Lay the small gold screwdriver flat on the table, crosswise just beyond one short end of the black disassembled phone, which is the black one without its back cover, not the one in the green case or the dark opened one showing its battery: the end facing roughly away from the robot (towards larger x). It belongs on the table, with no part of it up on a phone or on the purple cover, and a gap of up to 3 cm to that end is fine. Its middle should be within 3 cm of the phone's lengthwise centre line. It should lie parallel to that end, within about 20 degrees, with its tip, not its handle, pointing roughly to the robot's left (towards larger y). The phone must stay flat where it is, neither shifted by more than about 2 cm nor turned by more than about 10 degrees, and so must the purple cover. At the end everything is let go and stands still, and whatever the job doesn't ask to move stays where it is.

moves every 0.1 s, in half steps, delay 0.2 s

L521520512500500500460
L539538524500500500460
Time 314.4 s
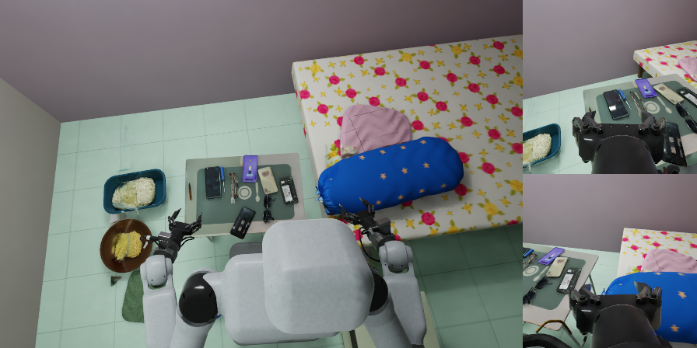C570 R583788321474559576595500532088e597732174 L420788314518559578598499478088e428740167

L550542528501502497460
L528544538495498498465e459528536
L510548551489494500477e438538557
L505536546490498502488
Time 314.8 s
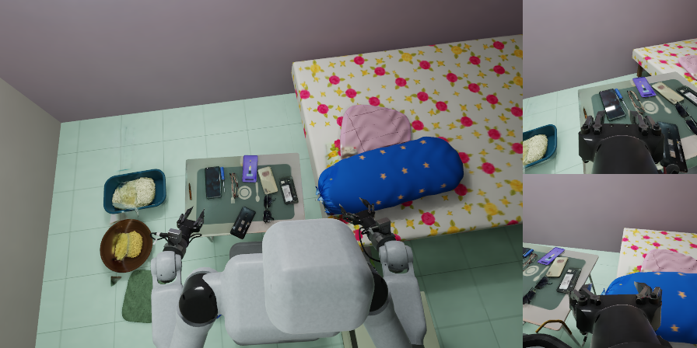C570 R583788321474559576595500532088e597732174 L426796319516561578598499480036e424744171

L497532541482494504500
L481536540471488504500
L477538541466492507500e279392657
L468546536462490508500e324398678
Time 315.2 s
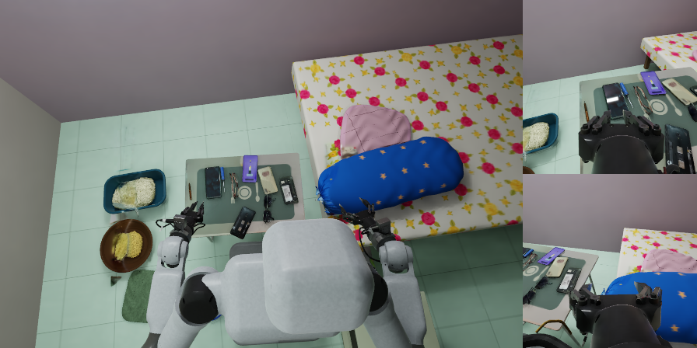C570 R583788321474559576595500532088e597732174 L424803328511571570599498487025e404743188

L457546541462488508500e377414679
L452540544466488507500
L449538547469486505500
L449538547469486503500e468450642
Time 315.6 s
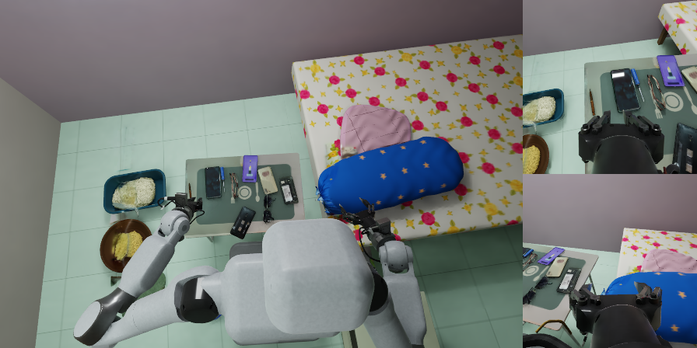C570 R583788321474559576595500532088e597732174 L418813335503587549600498497025e376727219

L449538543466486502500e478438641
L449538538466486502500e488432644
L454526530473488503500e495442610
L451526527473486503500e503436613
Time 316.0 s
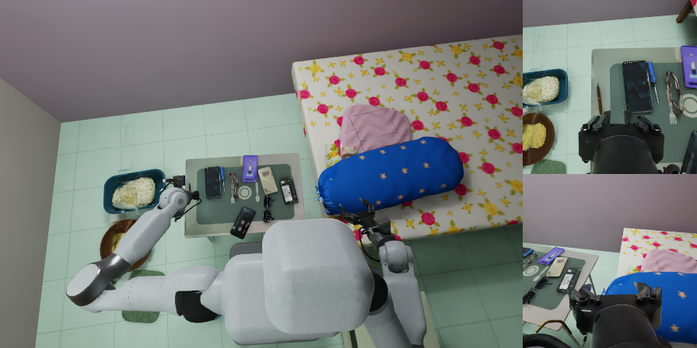C570 R583788321474559576595500532088e597732174 L414820340502595531600497505025e371719243

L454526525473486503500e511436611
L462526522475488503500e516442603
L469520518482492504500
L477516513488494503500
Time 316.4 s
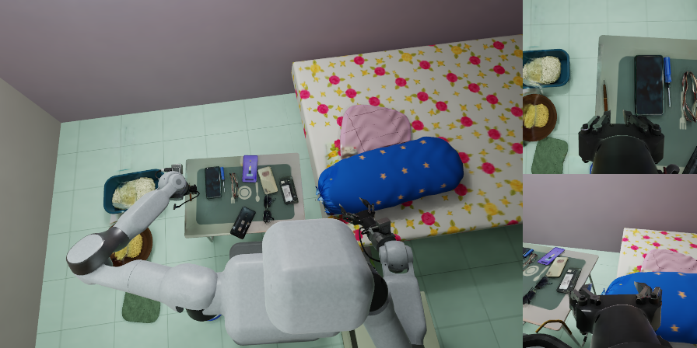C570 R583788321474559576595500532088e597732174 L408826343501599513599498513025e371710261

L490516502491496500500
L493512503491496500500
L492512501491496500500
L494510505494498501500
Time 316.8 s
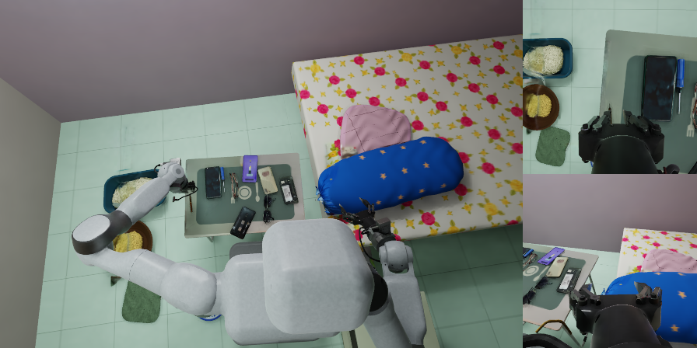C570 R583788321474559576595500532088e597732174 L406830344500600505599499517025e374704272

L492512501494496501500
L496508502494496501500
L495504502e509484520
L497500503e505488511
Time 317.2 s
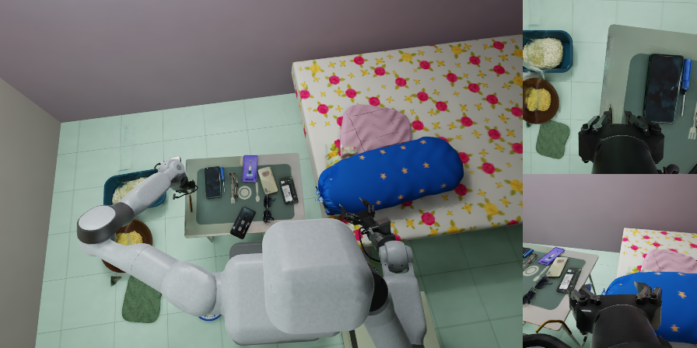C570 R583788321474559576595500532088e597732174 L406832344500600500598500520025e377702277

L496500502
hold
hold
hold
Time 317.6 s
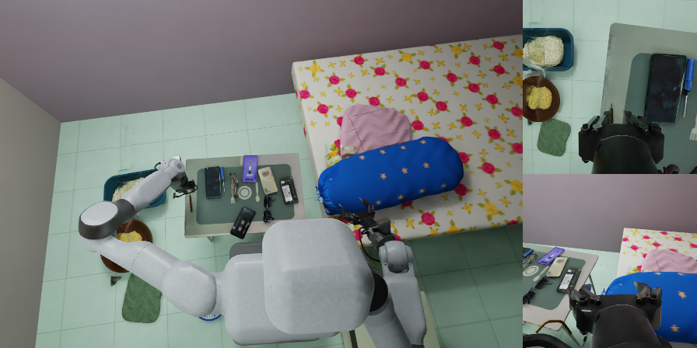C570 R583788321474559576595500532088e597732174 L405832344500600500598500520025e377700278

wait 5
L500500476501502497500
L501502458
L499504450
L503502459
L502502466e495482489
L502504471e498480496
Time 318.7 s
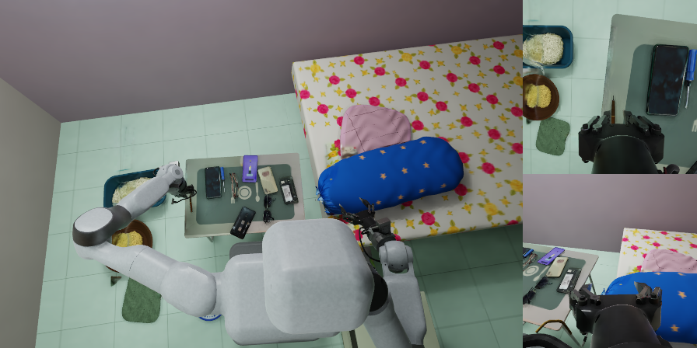C570 R583788321474559576595500532088e597732174 L405832337501600501598499519025e375699274

L501502478
L503500481
L502500484
L502502484
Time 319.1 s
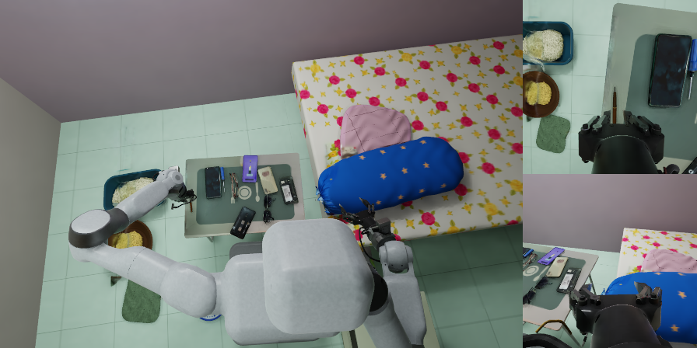C570 R583788321474559576595500532088e597732174 L405833333501600501598499519025e374697272

L500502485e502482504
L499502483e502478505
L501500488
L504500494
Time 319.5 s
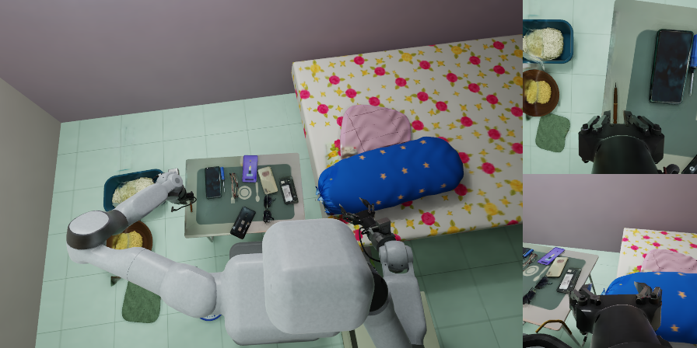C570 R583788321474559576595500532088e597732174 L405833330501600501598499519025e374696272

L504500498
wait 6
L500504500
L499510503500502500500
L497514503
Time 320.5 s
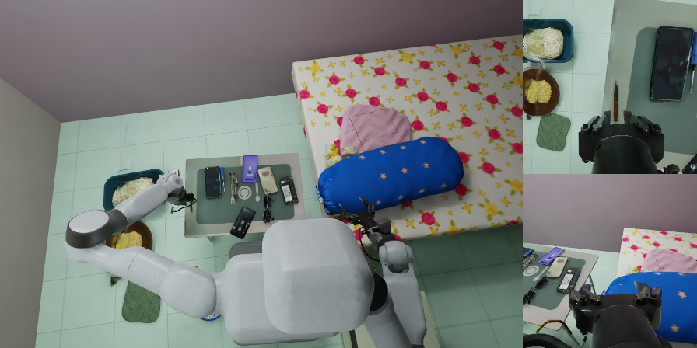C570 R583788321474559576595500532088e597732174 L405833330501600500598499519025e374694273

L495510502e509490520
L494508501499502503500e511486524
L491508504
L492512506
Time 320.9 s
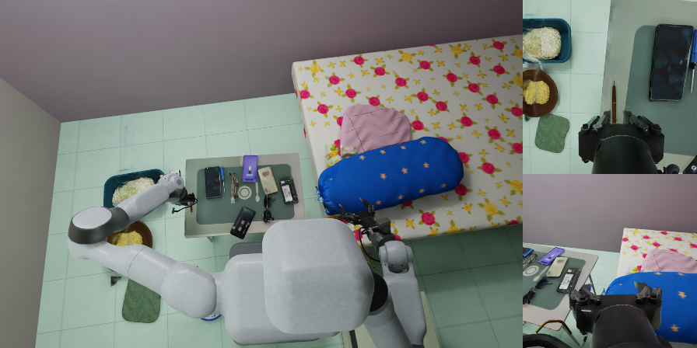C570 R583788321474559576595500532088e597732174 L406835330501600500599499517025e376694275

L493514503
L496514500e511492519
L496514500e513490523
L492512501
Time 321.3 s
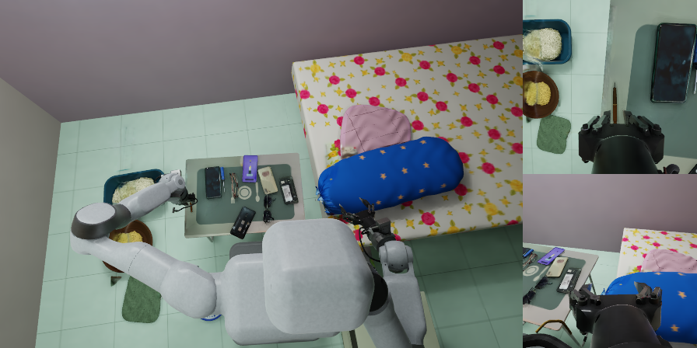C570 R583788321474559576595500532088e597732174 L406838330501600500599499517025e377694278

L493512503
L495514502
L496514500
L496514500e512494521
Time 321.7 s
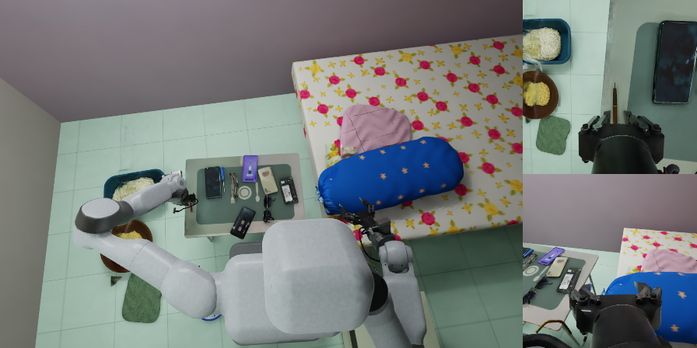C570 R583788321474559576595500532088e597732174 L406840330501600500599499517025e379693281

L500500500
L500500500500500500500
L500500500
hold
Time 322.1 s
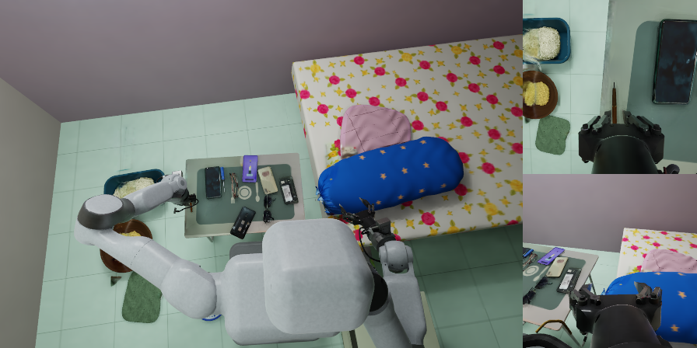C570 R583788321474559576595500532088e597732174 L406840331501600500599499517023e380692283

L497500499500500500477
L496500500500500500477e494506492
L496500500500500500486e494506492
L498500501500498500491
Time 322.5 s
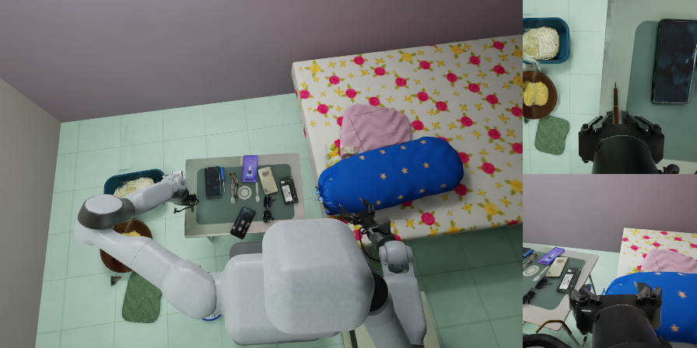C570 R583788321474559576595500532088e597732174 L406840330501600500599499516010e380692283

L498500501500500500491
L498500501500500500491
hold
hold
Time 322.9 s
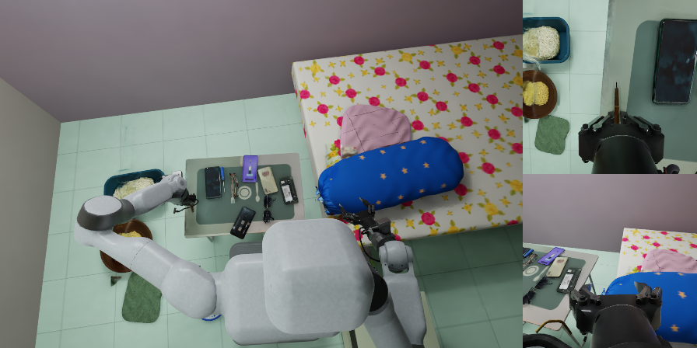C570 R583788321474559576595500532088e597732174 L406840330501600500599499516010e379692282

hold
hold
L500468500
L500436500
L525422506502484499491
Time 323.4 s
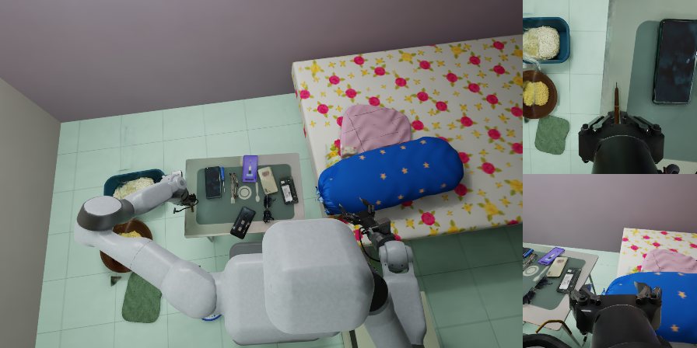C570 R583788321474559576595500532088e597732174 L405838330501600499599499517010e379691281

L545426502502470499491
L567454503502472499491
L576480503502476499491
L578494498500480500491
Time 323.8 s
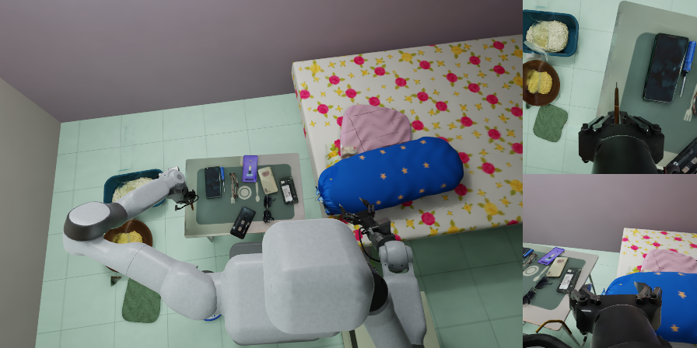C570 R583788321474559576595500532088e597732174 L411825330501600500594500534010e377687278

L579498495500482500491
L580500497500484500491e505538515
L581500494499484498491e500552511
L559502495500488496491
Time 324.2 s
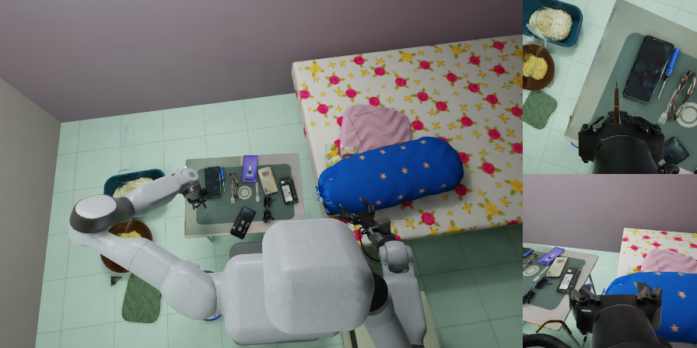C570 R583788321474559576595500532088e597732174 L426824331499600500588501547010e380688282

L557500496501490497491
L566500496500484500491
L585500494499482498491e506578508
L562502496501488497491
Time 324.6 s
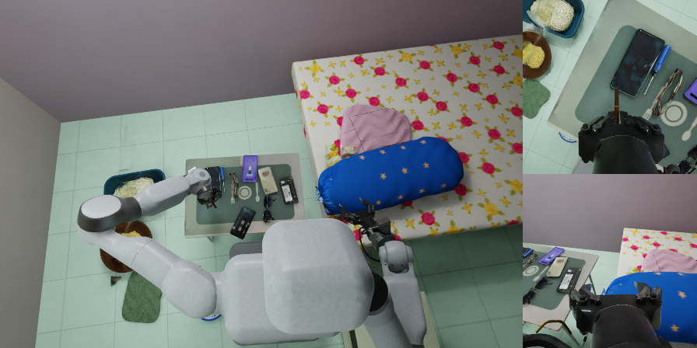C570 R583788321474559576595500532088e597732174 L437824330499600500582500557010e380696284

L562502496501490497491
L567500498500484500491e519556518
L585498494499484498491e525566522
L559500495498490496491
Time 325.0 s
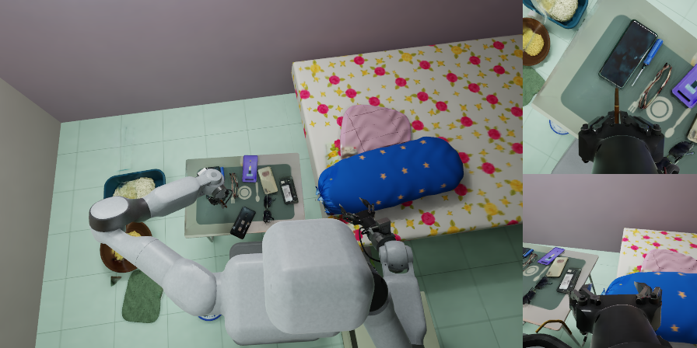C570 R583788321474559576595500532088e597732174 L449825330499600501575500566010e383707286

L560500497501490497491
L565500499500482500491
L582500496499482498491e538572520
L554502498499488498491e524568500
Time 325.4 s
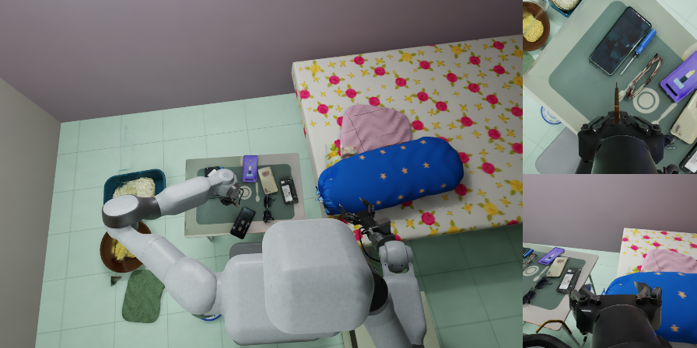C570 R583788321474559576595500532088e597732174 L462825330499600501568500574010e387716290

L551508497499486498491
L550510499500480500491
L554510498502482499491e534556507
L541510499500486500491e529558496
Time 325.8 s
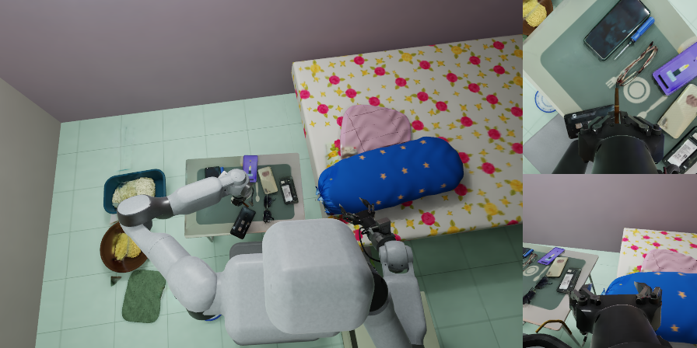C570 R583788321474559576595500532088e597732174 L473826329500600501558500581010e393727292

L532508494498490496491
L520510500499490498491
L512516501500488500491
L513516501500488500491e515534489
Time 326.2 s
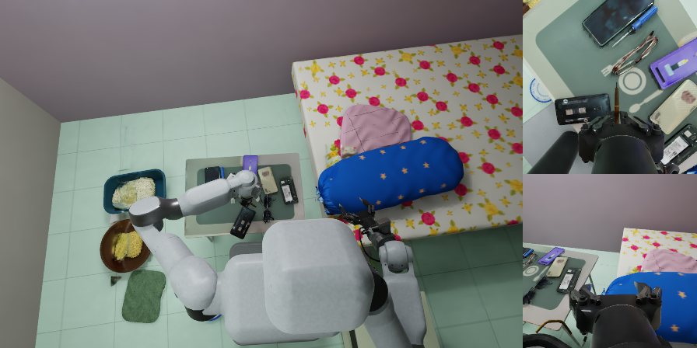C570 R583788321474559576595500532088e597732174 L478828329500600500551500586010e398735293

L511514500500490500491e511536486
L512512497499492498491
L509510500500492500491
L510510502502492499491
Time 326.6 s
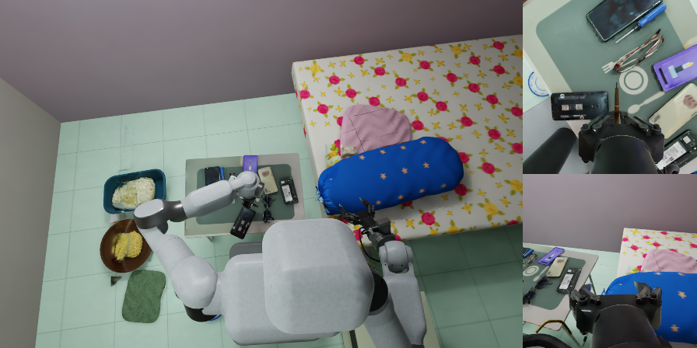C570 R583788321474559576595500532088e597732174 L480831329500600500545500589010e400739292

L510510502502492499491e509522491
L504506500e507518492
L505502498
hold
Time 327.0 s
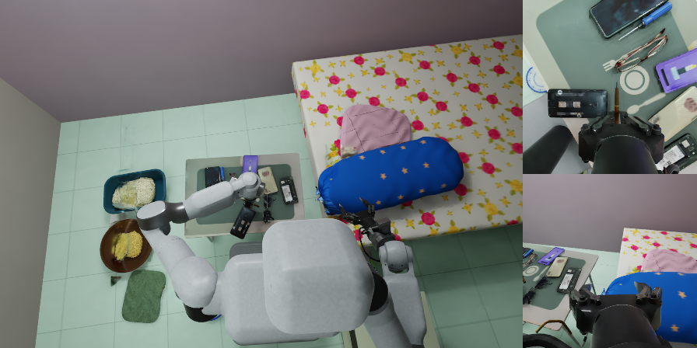C570 R583788321474559576595500532088e597732174 L481832329500600501540500592010e401742291

hold
L503512501
L503522501
L502526499
L501522497
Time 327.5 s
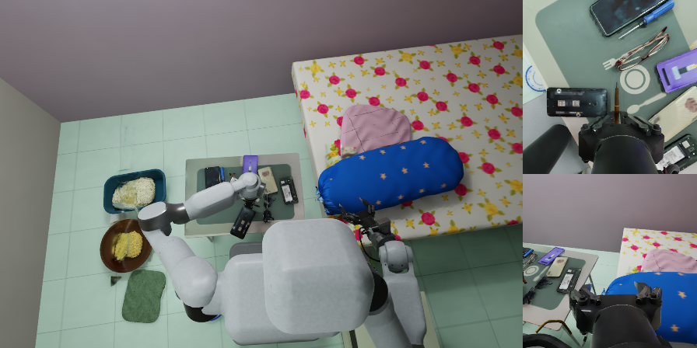C570 R583788321474559576595500532088e597732174 L481834329500600501540499592010e401743290

L501514497
L499512498e504516489
L500512500e506518489
L503514497
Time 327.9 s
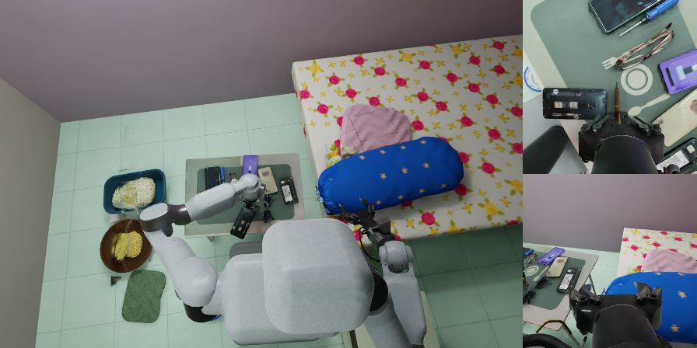C570 R583788321474559576595500532088e597732174 L481837329500600501540499592010e402745289

L502512499
L503510501
L503506501
hold
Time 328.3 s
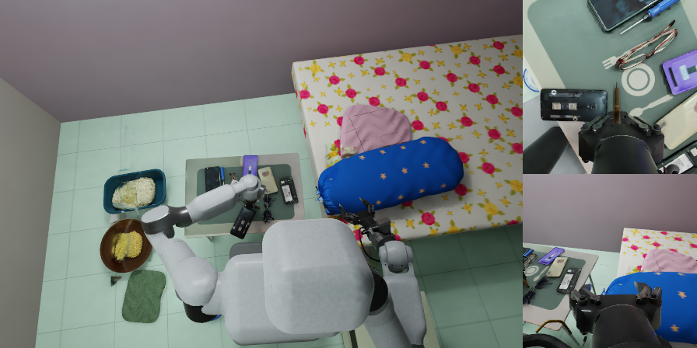C570 R583788321474559576595500532088e597732174 L481840329500600501540500592010e403747288

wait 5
L500500500500502500514
L500500500500502500510
L500500500500500500508
hold
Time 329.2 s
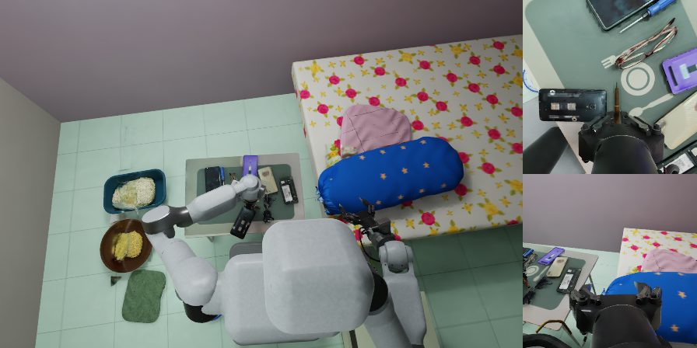C570 R583788321474559576595500532088e597732174 L481840329500600501541499591018e403747288

hold
hold
L498486501
L500472500
L504452500
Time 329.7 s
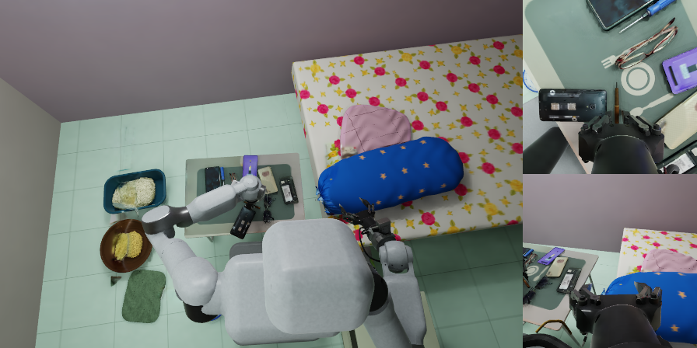C570 R583788321474559576595500532088e597732174 L481840329500600500540500591019e403747288

L509440500
L514428498502500499540
L522424495502500499540
L524428494501502497540
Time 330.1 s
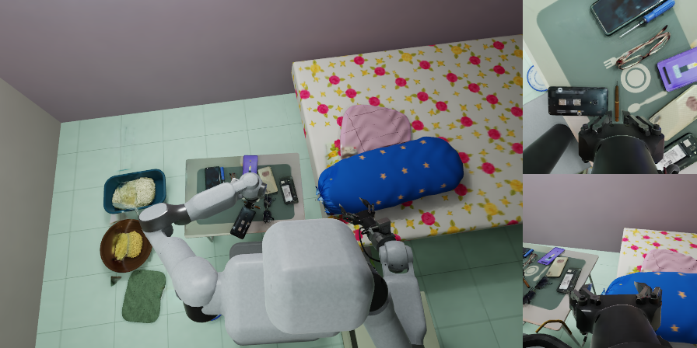C570 R583788321474559576595500532088e597732174 L482829328499600500540500592029e402743291

L523436496501502497539
L513462499500500500528
L504486500501502502515
L500500496
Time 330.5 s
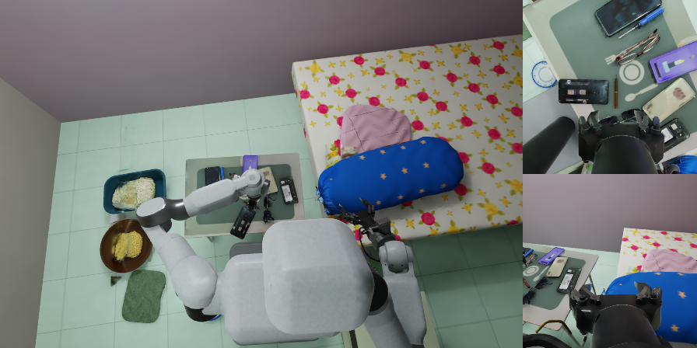C570 R583788321474559576595500532088e597732174 L486818328500600501540499592084e402739294

hold
hold
hold
hold
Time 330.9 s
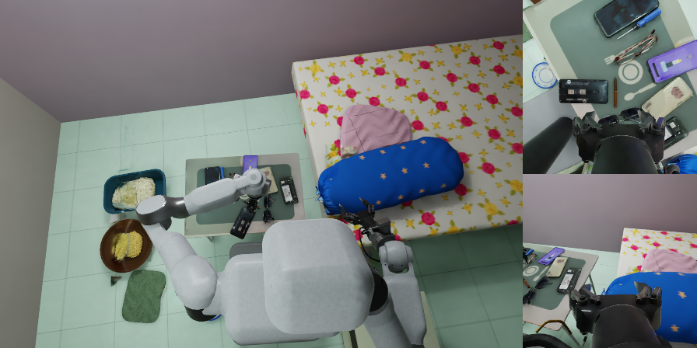C570 R583788321474559576595500532088e597732174 L486818327499600501540500591087e402737295

hold
hold
hold
hold
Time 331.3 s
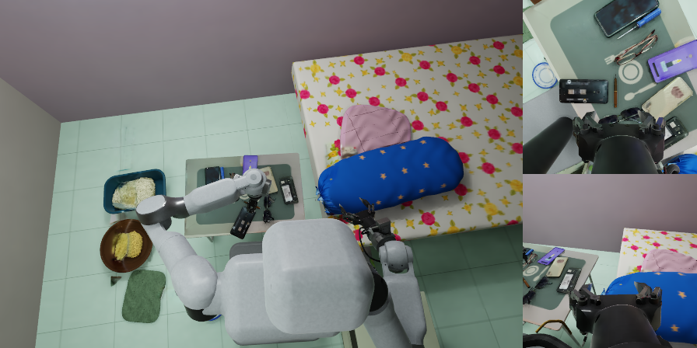C570 R583788321474559576595500532088e597732174 L486818327499600500541500591087e402737295

hold
hold
hold
hold
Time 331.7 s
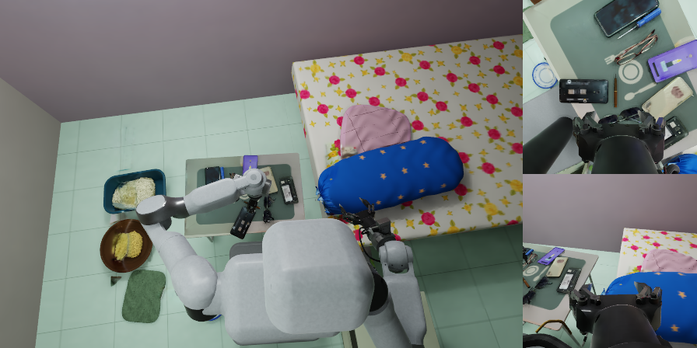C570 R583788321474559576595500532088e597732174 L486818327499600500541500591087e402737295

hold
hold
hold
hold
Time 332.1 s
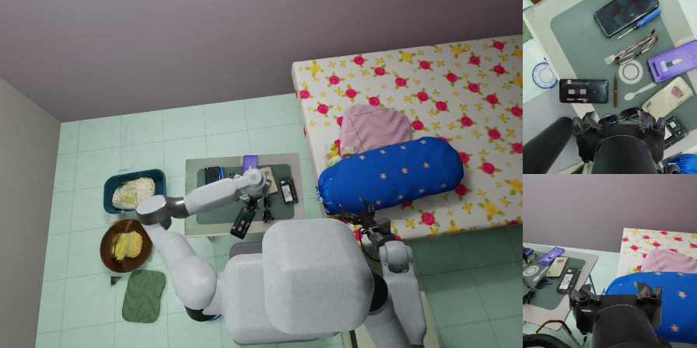C570 R583788321474559576595500532088e597732174 L486818327499600500541500591087e402737295

done
